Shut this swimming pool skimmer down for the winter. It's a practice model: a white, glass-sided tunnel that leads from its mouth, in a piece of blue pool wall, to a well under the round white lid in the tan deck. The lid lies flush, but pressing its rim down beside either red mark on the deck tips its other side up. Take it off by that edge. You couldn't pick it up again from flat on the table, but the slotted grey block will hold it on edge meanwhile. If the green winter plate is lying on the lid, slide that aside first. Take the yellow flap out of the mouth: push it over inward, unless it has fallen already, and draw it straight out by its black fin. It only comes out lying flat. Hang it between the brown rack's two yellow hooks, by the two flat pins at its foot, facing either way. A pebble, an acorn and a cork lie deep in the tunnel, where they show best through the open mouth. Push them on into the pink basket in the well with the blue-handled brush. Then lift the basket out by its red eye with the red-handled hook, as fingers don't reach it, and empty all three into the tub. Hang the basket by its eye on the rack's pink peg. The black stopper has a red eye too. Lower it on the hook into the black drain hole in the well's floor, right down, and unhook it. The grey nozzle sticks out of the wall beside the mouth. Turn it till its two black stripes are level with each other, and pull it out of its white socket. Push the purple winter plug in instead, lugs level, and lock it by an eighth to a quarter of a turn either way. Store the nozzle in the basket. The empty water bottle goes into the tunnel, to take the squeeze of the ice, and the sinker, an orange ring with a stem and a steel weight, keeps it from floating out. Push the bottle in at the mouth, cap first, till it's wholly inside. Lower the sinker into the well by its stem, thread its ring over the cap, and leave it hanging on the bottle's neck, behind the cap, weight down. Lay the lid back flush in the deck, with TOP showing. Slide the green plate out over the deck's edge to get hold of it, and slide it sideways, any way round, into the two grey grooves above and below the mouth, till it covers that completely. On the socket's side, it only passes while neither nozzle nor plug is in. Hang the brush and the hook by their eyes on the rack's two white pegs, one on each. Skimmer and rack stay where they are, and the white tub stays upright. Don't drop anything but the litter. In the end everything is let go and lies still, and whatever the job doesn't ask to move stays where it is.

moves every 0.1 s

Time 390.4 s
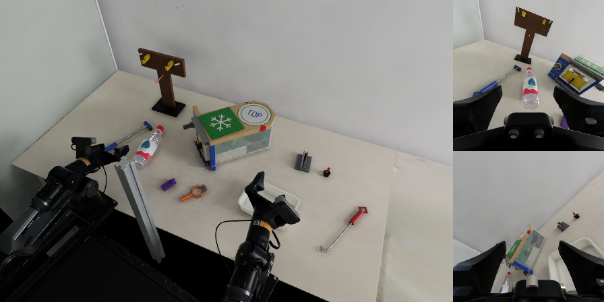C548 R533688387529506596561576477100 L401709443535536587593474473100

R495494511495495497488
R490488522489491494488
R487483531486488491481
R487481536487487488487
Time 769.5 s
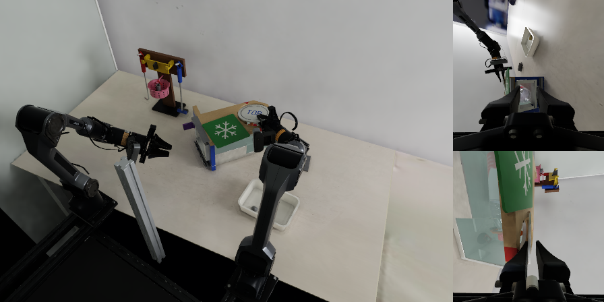C548 R529701470454520586492402518012 L452707436593537500463592485030

R501497503
R501497503
R501497504
R505496498
R508494491
R511493486
R512491484
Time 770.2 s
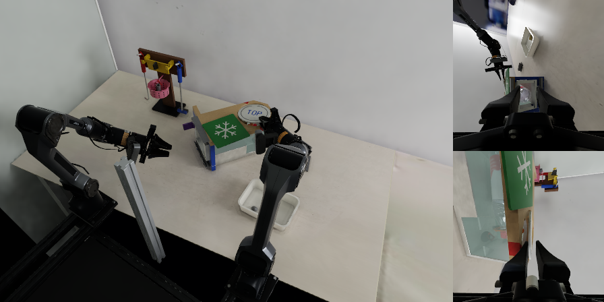C548 R532701467454520587493402519012 L452707436593537500463592485030

R510490485
R508491486
R507493488
R506494491
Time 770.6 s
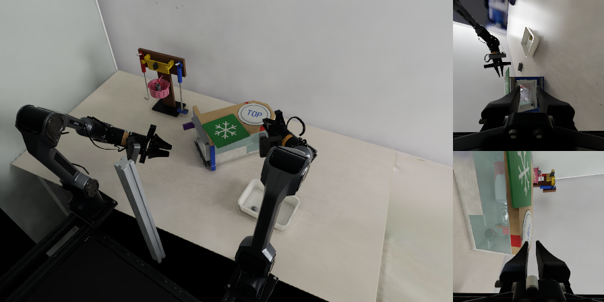C548 R534699462454519587493402518012 L452707436593537500463592485030

R505494492
R505494492
R505494492
R505494493
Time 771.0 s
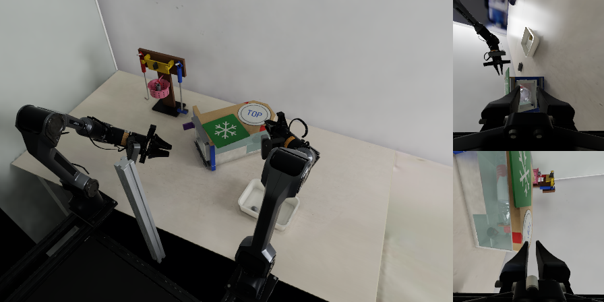C548 R536698459454519587493402518012 L452707436593537500463592485030

R503495496
R502496498
R501496500
R501496500
R501496500
R501496500
R502496500
R501497500
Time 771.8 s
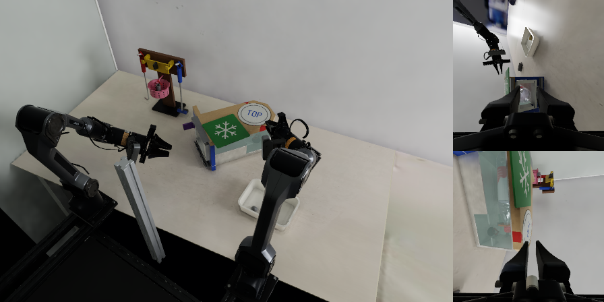C548 R536698459454519587493402518012 L452707436593537500463592485030

R501497501
R501497501
R501497501
R501497501
R501497501
R492502491503508500500
R484507481504515499500
R479511476505520497506
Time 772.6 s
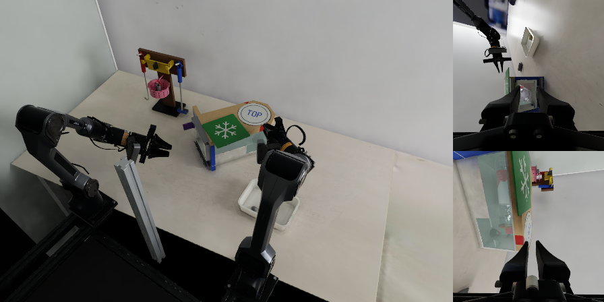C548 R532699454462516591495401516014 L452707436593537500463592485030

R478511476505521496506
R480508480504520497507
R480505483503519497500
R480503485503517497505
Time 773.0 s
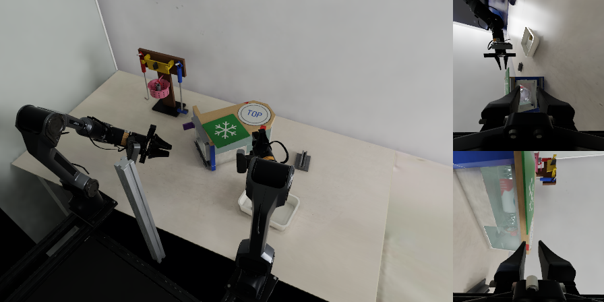C548 R523701446482513597495401512022 L452707436593537500463592485030

R480502486502516498500
R480502487502515498500
R479500488502514498500
R480500489502513498500
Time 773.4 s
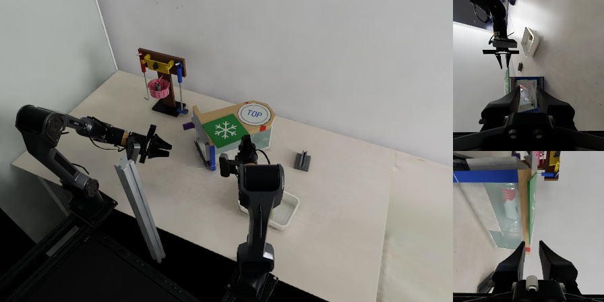C548 R514703442497512599494401512024 L452707436593537500463592485030

R482499491501512498500
R486499493501510498500
R489500496501508499500
R490500497501506499500
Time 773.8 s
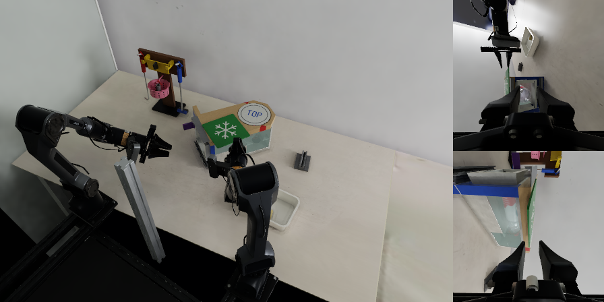C548 R509702439507511599493401511024 L452707436593537500463592485030

R491501499500505499500
R490502501500504499500
R491502502500504499500
R491501501500504499500
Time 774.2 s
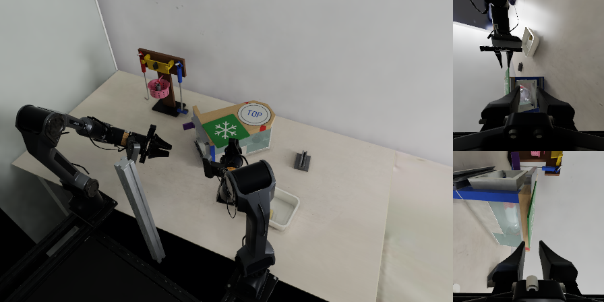C548 R506702439511511599493401511024 L452707436593537500463592485030

R490501501500504499500
R493502502
R496502502
R497501502
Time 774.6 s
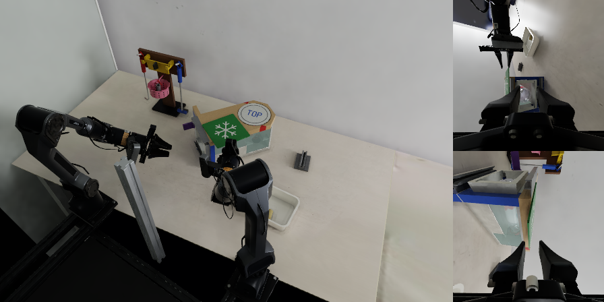C548 R505702438514511598493401512024 L452707436593537500463592485030

R498501502
R497501502
R497501502
R497501502
R497501502
R497501502
R498501502
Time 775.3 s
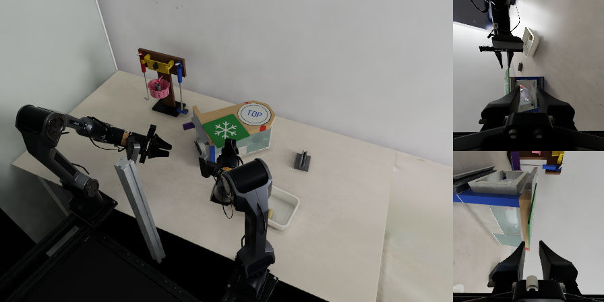C548 R504703439514510598493401512024 L452707436593537500463592485030

R499501502
hold
hold
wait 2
R501502509499499499500
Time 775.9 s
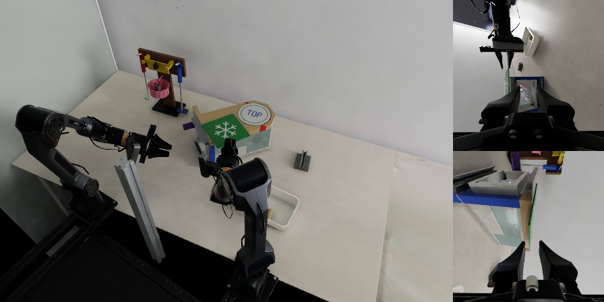C548 R504703439514510598493401511024 L452707436593537500463592485030

R502504518498498499500
R501504516498498499500
R501506516498498499500
R501506516
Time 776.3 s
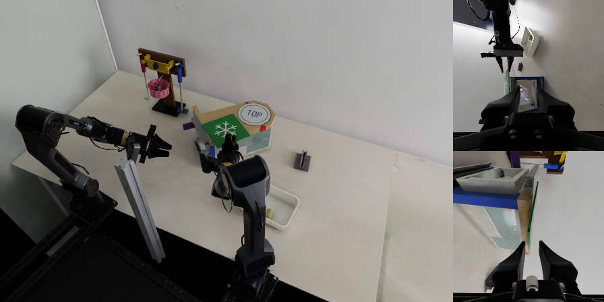C548 R505703445514511599492401512024 L452707436593537500463592485030

R501505513
R500498508498499501486
R499492503498499501486
R499487502499499500491
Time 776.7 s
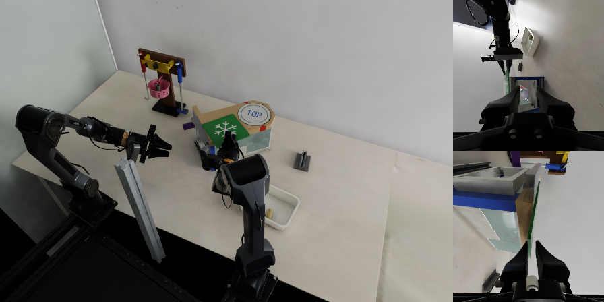C548 R504703447512512598491401513010 L452707436593537500463592485030

R501483501
R502486500500500501492
R502491500500501501494
R503497499
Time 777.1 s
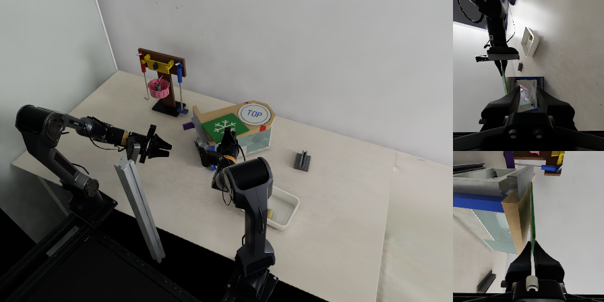C548 R504699448512511599491401512003 L452707436593537500463592485030

R503500499
R502499499
hold
hold
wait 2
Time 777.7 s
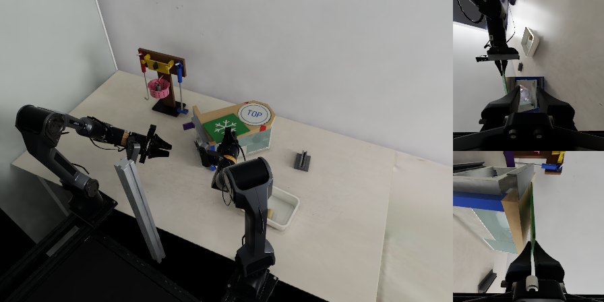C548 R504699448513512598491401513003 L452707436593537500463592485030

hold
hold
hold
hold
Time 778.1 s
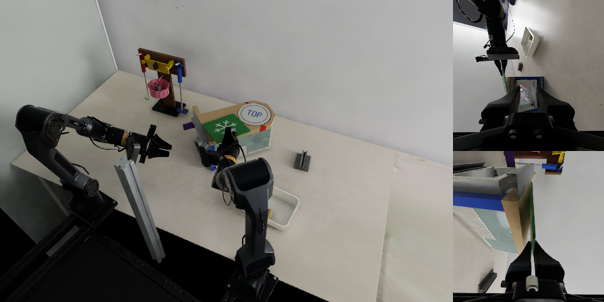C548 R504699448513512598492401513003 L452707436593537500463592485030

hold
R500487497500499503499
R498475493500497506499
R494477485499495513499
R490486478497493518499
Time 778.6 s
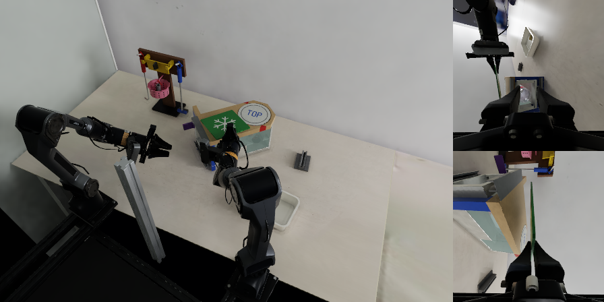C548 R504692445508514599500401514003 L452707436593537500463592485030

R486497472495491521499
R483502470495490522499
R481503470495490523499
R479503470495490523499
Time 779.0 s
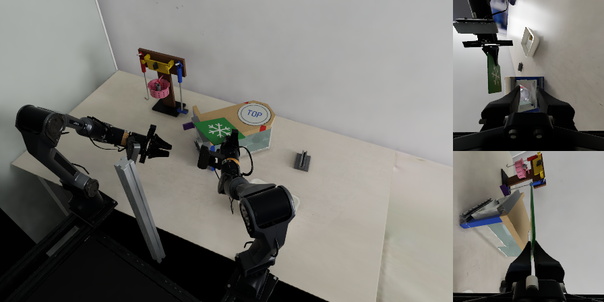C548 R500692434496520598523405520003 L452707436593537500463592485030

R478502469494490523499
R478501468494491523499
R478501468493491523499
R478501469493491523499
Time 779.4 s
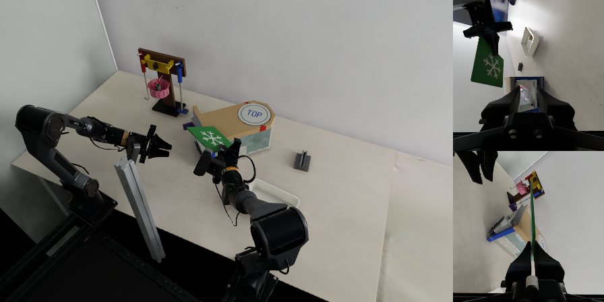C548 R495691424482524596545416529003 L452707436593537500463592485030

R479504470492492523499
R479507471491493523499
R482513474489495522499
R484517477487496521499
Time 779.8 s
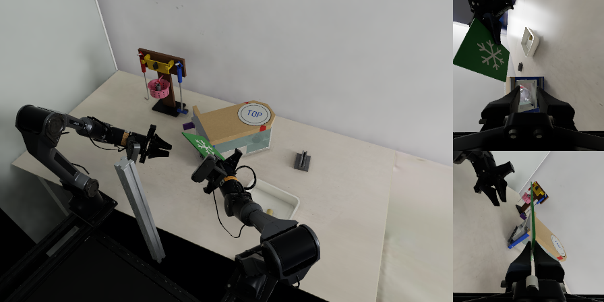C548 R490693415471528592563433540003 L452707436593537500463592485030

R491524482486499520499
R495529485485501519499
R500531488484504518499
R504533491483506517499
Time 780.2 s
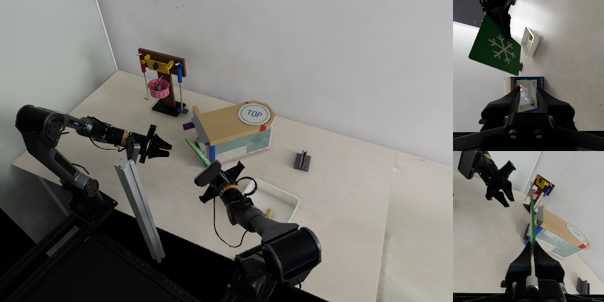C548 R489701410467536587576456547003 L452707436593537500463592485030

R507535493483508516499
R508536493482508515499
R505524496488505510499
R504521496490505509499
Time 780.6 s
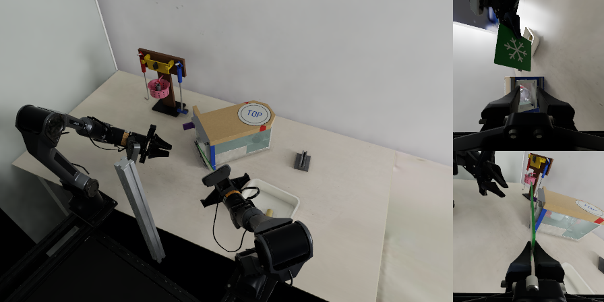C548 R492711408469546583586477545003 L452707436593537500463592485030

R504521496491505508499
R504521496490505508499
R502515497493504506499
R501512497494503505499
